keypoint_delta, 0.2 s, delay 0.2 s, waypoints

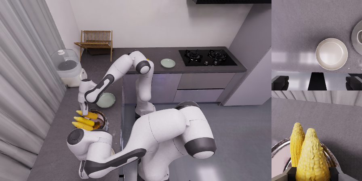R -433 920 603, -23 87 -43, -47 28 83, 39. L -246 796 219, -2 100 -2, -5 2 100, 78. Camera 1119, 0 74 68, 100 0 0

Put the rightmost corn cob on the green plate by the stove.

R496399524513524549554502485
